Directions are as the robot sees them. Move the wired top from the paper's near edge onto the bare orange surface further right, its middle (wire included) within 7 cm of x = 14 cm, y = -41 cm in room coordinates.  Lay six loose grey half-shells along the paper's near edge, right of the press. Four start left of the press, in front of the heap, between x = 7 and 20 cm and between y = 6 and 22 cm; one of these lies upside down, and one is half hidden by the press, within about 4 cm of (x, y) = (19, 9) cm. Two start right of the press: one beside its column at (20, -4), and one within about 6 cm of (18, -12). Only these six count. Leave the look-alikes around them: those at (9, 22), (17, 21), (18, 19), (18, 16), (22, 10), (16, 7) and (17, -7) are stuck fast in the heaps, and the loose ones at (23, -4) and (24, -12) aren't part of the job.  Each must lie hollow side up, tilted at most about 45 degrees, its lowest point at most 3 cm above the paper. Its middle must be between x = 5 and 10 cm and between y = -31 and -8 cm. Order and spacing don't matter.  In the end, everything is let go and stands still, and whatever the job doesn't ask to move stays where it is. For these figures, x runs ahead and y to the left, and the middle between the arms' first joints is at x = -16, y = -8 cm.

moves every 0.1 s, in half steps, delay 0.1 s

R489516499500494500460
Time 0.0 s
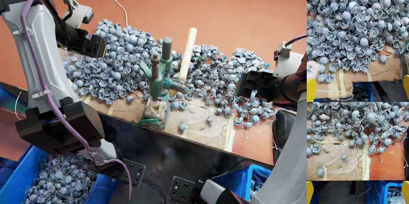C562 R574602310515589542595499469084 L448600352515588545595500468093

R479532498500490500460
R465552496502482499476
R452552500508474498500
R447550504513468496500
R464524511515474495500
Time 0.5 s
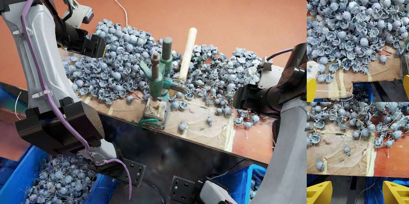C562 R567615307509592539597501477051 L448600352515588545595500468093

R465526515515474495500
R461534516515474495500
R447554510513468496500
R459534511512476498500
R462532514514476498500
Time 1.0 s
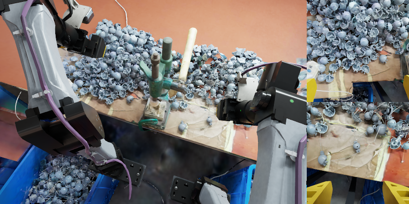C562 R559626306503591541600501491051 L448600352515588545595500468093

R459536517516476497500
R447556510514472498500
R459534511512476498500
R462532514514478498500
R459536517516478497500
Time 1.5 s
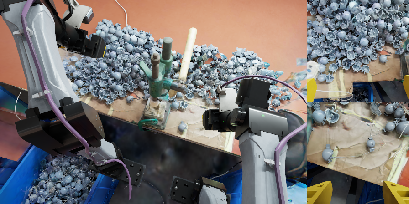C562 R552637306498591542600501502051 L448600352515588545595500468093

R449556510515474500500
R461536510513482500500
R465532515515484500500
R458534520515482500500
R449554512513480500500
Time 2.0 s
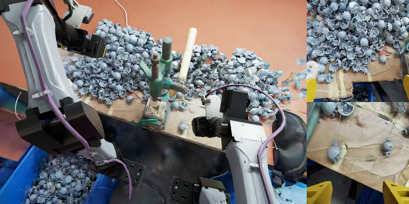C562 R544649305492590543599501516051 L448600352515588545595500468093

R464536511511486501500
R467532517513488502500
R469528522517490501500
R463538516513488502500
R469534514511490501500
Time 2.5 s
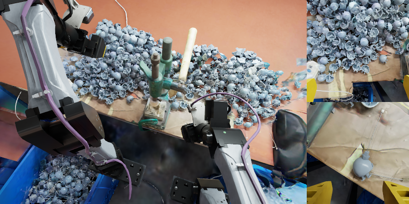C562 R536660304487590542596502527051 L448600352515588545595500468093

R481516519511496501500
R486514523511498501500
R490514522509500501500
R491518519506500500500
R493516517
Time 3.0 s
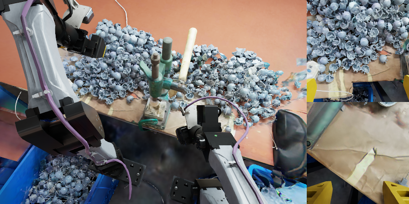C562 R533665305485589544595502530051 L448600352515588545595500468093

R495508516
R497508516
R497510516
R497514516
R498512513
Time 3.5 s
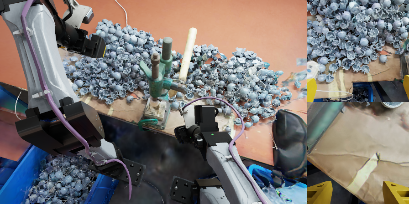C562 R532668307484588544595502531051 L448600352515588545595500468093

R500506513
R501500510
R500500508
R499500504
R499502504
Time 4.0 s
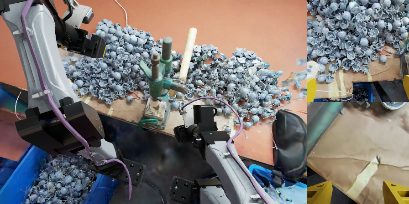C562 R532668308484588545595502530051 L448600352515588545595500468093

hold
R501502504
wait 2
R511488496497502497500
R522472489492504494500
R550454472485506492500
R574432462480508490500
R581450458481504491500
R564482451479496494500
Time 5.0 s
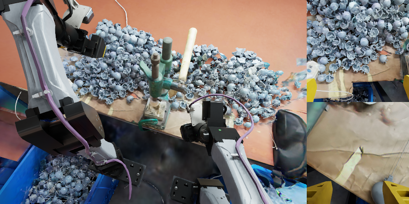C562 R544661305492591540598499521051 L448600352515588545595500468093

R546508446478490496500
R530510457484488501500
R516504472489488504500
R503508484493488504500
R496512493495488504500
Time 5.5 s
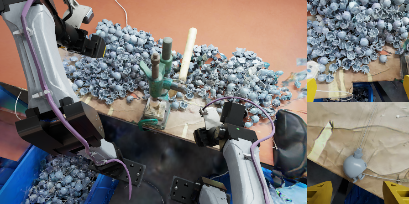C562 R550663300494594533597498522051 L448600352515588545595500468093

R494514495495492506500
R495514497497494505500
R496514501499496504500
R495516504
R494518506
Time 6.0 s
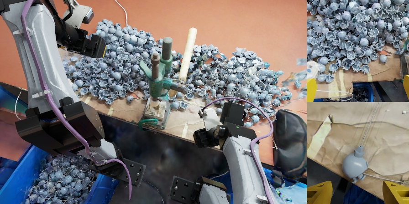C562 R550666300493595531597500524051 L448600352515588545595500468093

R493514504
R493508504
R494504502
R494502502
R493502498
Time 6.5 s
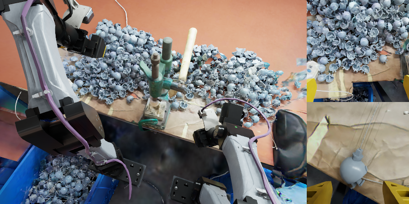C562 R551667300493595531597499524051 L448600352515588545595500468093

R493502498
R493502498
R493502498
R493502498
R493502498
R493502498
R493502498
R495502497
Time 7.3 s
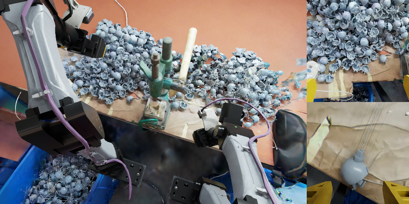C562 R550668300491595531597501524051 L448600352515588545595500468093

R497502497
hold
hold
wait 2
R498506501
R497512505
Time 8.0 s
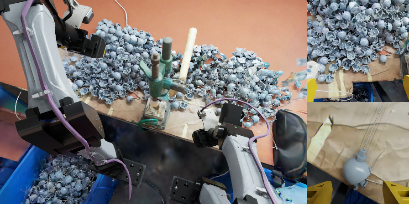C562 R550668300491595531597501525051 L448600352515588545595500468093

R496518508
R497520511
R497512511
R498510513
R498510513
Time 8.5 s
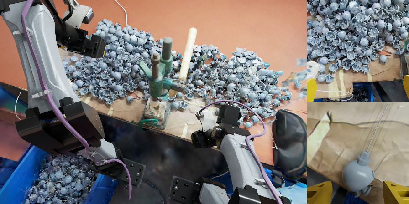C562 R549671301490595530597502526051 L448600352515588545595500468093

R497512511
R499514509
R499514511
R501510510
R501506510
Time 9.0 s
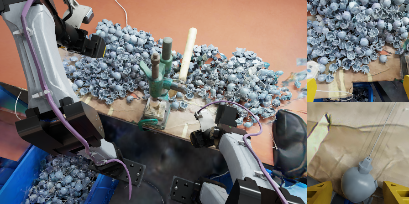C562 R548674301490595530596502527051 L448600352515588545595500468093

R502500508
R502500506
hold
R501500502500504500495
R501500502500504500495
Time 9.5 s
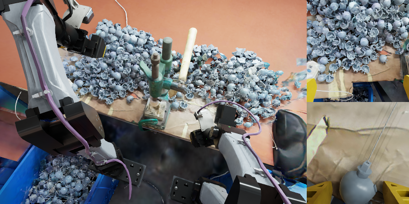C562 R549674302490595531596501527049 L448600352515588545595500468093

R501500502500504500494
R501500502500504500494
R501500502500504500494
R501500502500504500494
R501500502500504500494
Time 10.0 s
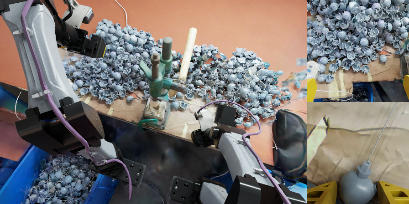C562 R549674302490594531596501527038 L448600352515588545595500468093

R500500500500504500494
R500500500499502498494
R500500500499502498494
R502500499499500498495
R504500499499500498495
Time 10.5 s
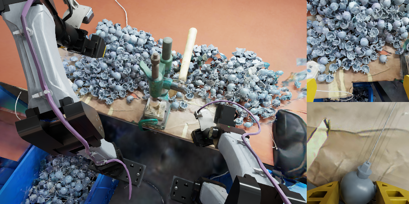C562 R548674303490594531597502526034 L448600352515588545595500468093

R504500499499500498507
hold
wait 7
R506484498
R508466498
R521446493
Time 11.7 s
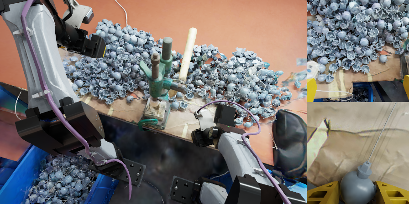C562 R548674302490595531597502526034 L448600352515588545595500468093

R534426494
R559438488
R568460477
R571480467499492503500
R541486477499486504500
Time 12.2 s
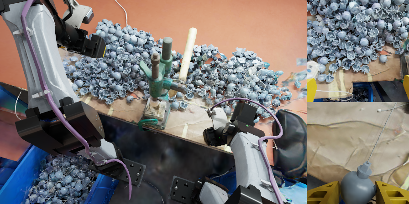C562 R562667299495595532598499519034 L448600352515588545595500468093

R539486484502484506500
R550484484504484505500
R572484482504488505500
R551484490504486505500
R548484491506484505500
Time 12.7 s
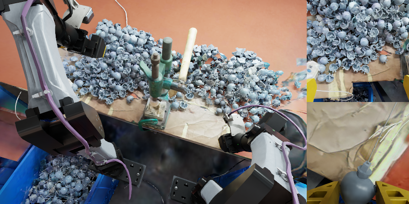C562 R575667294494595530598500520034 L448600352515588545595500468093

R544484488506484505500
R554486485506490505500
R547486489506488505500
R524486497506488506500
R512494498504490507500
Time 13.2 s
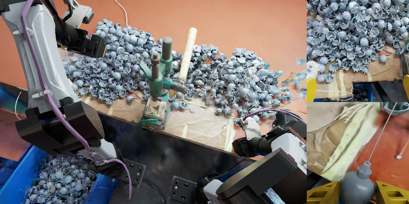C562 R586667291494595530597499523034 L448600352515588545595500468093

R506500500504492507500
R508506500504494507500
R511504501506494506500
R511502507508496504500
R510502512509496501500
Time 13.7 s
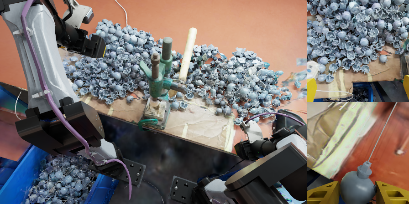C562 R587670289491595528597502525034 L448600352515588545595500468093

R507504515509496501500
R504506513509496501500
R501506510508498504500
R496504508508498504500
R494502506506498505500
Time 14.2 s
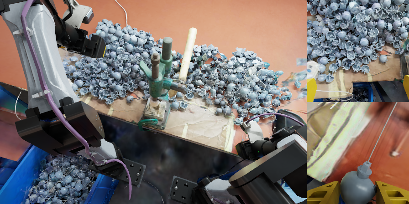C562 R589672290493595530597500526034 L448600352515588545595500468093

R491500505506498506500
R490500503506498506500
R490500503506498506500
R490500503504498507500
R489500504504498507500
R489500504504498507500
R490500503504498507500
R490500503504498507500
R490500503504498507500
R490500503506498506500
R490500503506498506500
R490500503504498507500
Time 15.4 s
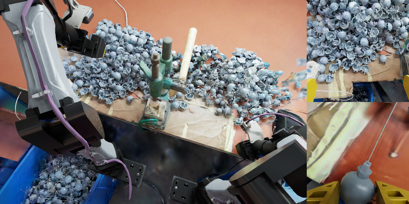C562 R589672290492595531596499526034 L448600352515588545595500468093

R490500503504498505500
R492500502504498505500
R492500502504498505500
R492500502504498505500
R492500502504500505500
R492500502504500505500
R494500500
R494500500
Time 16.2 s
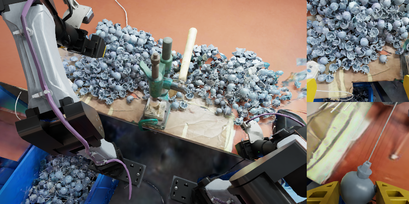C562 R589672291491595532596500527034 L448600352515588545595500468093

R494500500
R494502500
R494502500
R494508500
R494514500
R494518500
R496518499
R498512501503500501514
R499506503503500501509
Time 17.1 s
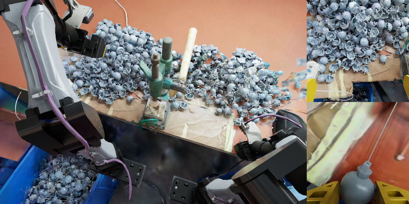C562 R588674290491595531596501527039 L448600352515588545595500468093

hold
R496502501
R496502501
R496502501
R496502499
R496484499
R494466500
R488446510502506506500
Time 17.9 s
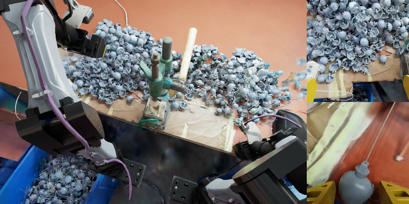C562 R588674290491595531596501527043 L448600352515588545595500468093

R485426519500512506500
R477428541500526508500
R463442556498540513500
R452458559495550518495
R454464561493558519495
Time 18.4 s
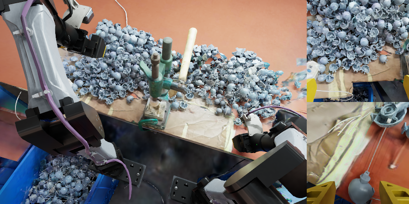C562 R583667298489594532599506516041 L448600352515588545595500468093

R464460559492562515494
R469458562492566513494
R471458560491566511494
R470462558491566511494
R466466553490566514494
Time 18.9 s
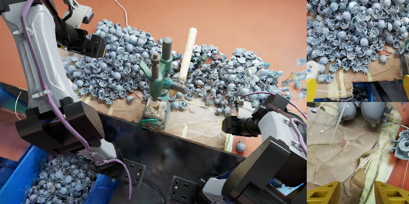C562 R574663310490595531598516485031 L448600352515588545595500468093

R466472551488566514494
R462476547484566516494
R461482544481566514494
R458486538480564515500
R457486537479564513500
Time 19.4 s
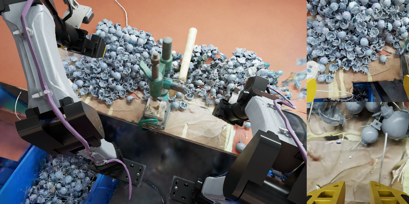C562 R564660321489596527585523454021 L448600352515588545595500468093

R456488533479562513500
R453488531477562514500
R452488528477562514500
R450490528475560514500
R449490524475560514500
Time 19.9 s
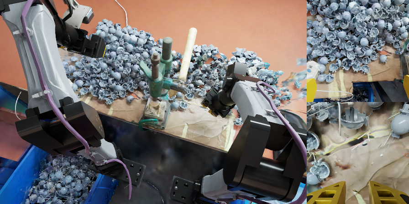C562 R553659328485597520564525427021 L448600352515588545595500468093

R449492524475560514500
R446492523475558514500
R445490524476556516500
R461490515480544510500
R461494510482540510500
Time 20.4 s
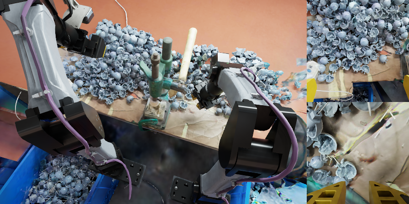C562 R544659335482597513538520410021 L448600352515588545595500468093

R464496507482536510500
R465498509484530509500
R471504507488522508500
R476506503489518506500
R480508502490514503500
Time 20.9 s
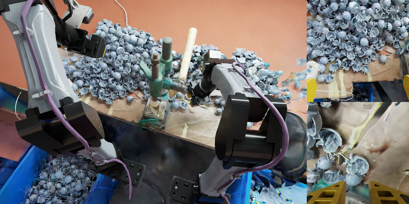C562 R539661337479597510523515404021 L448600352515588545595500468093

R482506503494510502500
R487506504496506501500
R489510506
R489514506
R489516506
